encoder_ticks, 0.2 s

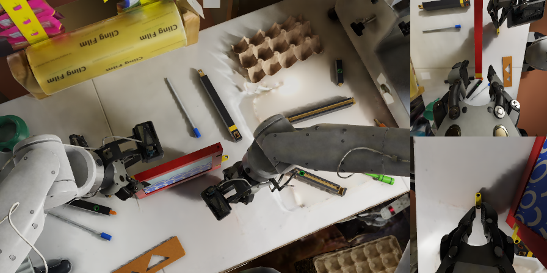R joints 38 -46 -48 -108 -17 -41 20, 351 -114 15, -10 49 -87, 98 21 0, 11. L joints 135 58 -147 -90 -18 -44 -43, 434 45 186, 0 -50 -87, -100 1 -1, 39. Camera 200 2 1063, 28 -12 -95, -39 -92 0
2483,1528,1497,815,1849,1583,2273,11,3586,2706,377,1027,1838,1548,1562,39

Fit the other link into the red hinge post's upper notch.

2540,1536,1499,802,1908,1554,2309,0,3586,2706,379,1026,1839,1549,1563,40
